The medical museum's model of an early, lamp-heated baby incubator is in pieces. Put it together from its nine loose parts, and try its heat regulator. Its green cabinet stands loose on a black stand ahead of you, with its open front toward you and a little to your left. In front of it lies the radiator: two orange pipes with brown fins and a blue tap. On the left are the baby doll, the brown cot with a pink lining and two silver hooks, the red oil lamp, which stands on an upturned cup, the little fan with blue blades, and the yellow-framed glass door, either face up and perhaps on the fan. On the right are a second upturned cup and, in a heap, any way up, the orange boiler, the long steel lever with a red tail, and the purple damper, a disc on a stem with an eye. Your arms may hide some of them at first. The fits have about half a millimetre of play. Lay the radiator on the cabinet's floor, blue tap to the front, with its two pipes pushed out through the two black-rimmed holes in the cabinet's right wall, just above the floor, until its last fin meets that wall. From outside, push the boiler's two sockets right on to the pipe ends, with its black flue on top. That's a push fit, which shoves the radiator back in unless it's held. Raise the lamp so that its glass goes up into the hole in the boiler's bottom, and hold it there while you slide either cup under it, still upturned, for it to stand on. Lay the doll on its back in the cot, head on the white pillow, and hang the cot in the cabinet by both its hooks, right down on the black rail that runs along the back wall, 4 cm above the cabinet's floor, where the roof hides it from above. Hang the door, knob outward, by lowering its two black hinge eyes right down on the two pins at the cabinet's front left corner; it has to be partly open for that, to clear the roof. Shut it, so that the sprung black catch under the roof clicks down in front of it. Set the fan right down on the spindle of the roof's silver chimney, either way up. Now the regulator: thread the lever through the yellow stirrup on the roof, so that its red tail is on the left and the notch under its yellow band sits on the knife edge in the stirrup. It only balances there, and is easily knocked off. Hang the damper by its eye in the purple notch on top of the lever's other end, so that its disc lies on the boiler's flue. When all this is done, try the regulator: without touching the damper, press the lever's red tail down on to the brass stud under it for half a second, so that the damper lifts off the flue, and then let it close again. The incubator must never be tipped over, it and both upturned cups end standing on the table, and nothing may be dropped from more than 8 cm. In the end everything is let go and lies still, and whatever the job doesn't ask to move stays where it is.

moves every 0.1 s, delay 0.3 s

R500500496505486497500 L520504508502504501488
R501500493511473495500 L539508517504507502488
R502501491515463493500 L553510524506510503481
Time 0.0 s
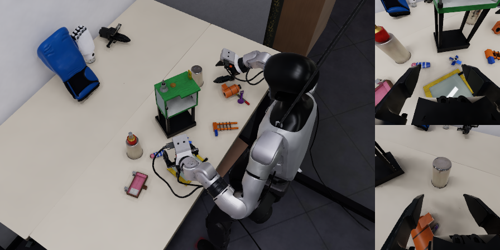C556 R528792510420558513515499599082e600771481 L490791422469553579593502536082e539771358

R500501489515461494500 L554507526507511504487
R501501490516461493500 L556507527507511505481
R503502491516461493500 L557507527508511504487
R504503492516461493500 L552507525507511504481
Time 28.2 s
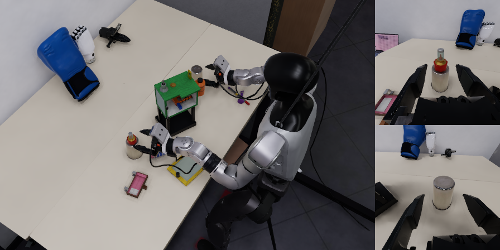C556 R515793510411529537539503592080e597760489 L455782424405516528528500596058e536780387

R490511504 L490502500
R489509504 L497500499
R487508502 L498497500
R493506501 L498496500
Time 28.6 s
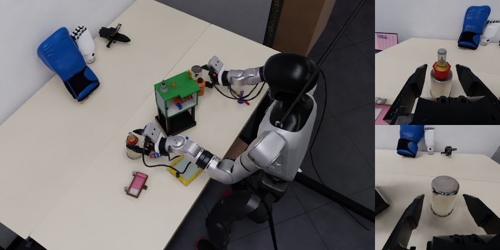C556 R511796512412530537540502592080e591763488 L449785426405517527527500596058e532778390

R497505499 L498496500500500501460
R499503497 L499496501500500501460
R498502496 L499497501500500501460
R498501495 L499497501500500501466
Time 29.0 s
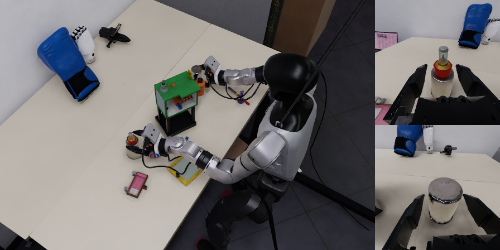C556 R508798514413530538540501592080e588764487 L449786426405517527527500596052e532778390

R498501495 L499498501500500500466
R498501496 L500498500500500500466
R498501497500499500460 L500496500
R499500499500499500460 L500493500
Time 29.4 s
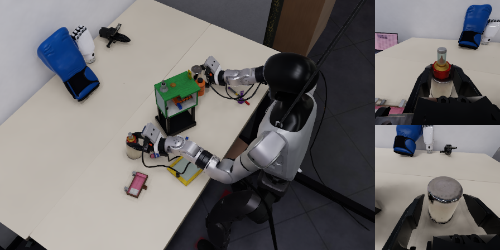C556 R508799514413531538540501592080e588764487 L448785426405516527527501596035e532778390

R500500500500500500460 L500492500
R501500501500500500460 L500491500
R501500501500500500460 L500493500
R501500501500500500460 L500497500
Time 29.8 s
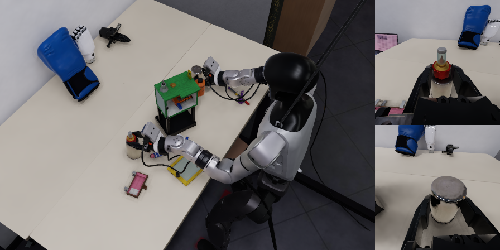C556 R507799513412531536539501592053e587764487 L448784426405517527528501596035e531778390

hold
hold
hold
hold
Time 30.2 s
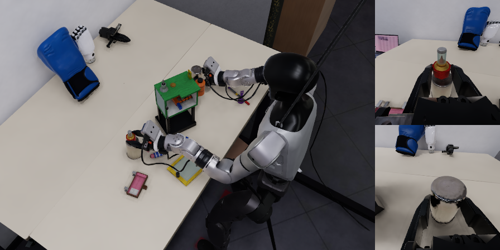C556 R507799513412531536538501592053e587764487 L448782426405517527528502596035e531777390

R500498500
R500496500
R500497500
R499498499
hold
